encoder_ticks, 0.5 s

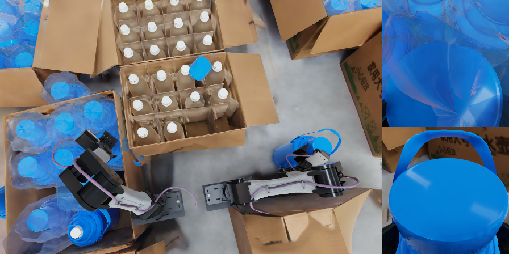R joints -90 152 45 84 -32 -15, 90 -588 385, 53 -78 -34, -82 -57 4, 86. L joints 35 112 40 11 -3 -5, 294 369 417, 36 32 -88, 65 -76 0, 85. Camera 83 -5 1397, 22 -4 -97, -18 -98 0
1028,3778,2562,3000,1687,1877,86,2451,3323,2500,2174,2018,1993,85

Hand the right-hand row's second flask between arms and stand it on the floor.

1027,3776,2561,2994,1687,1869,90,2451,3323,2500,2174,2018,1993,44
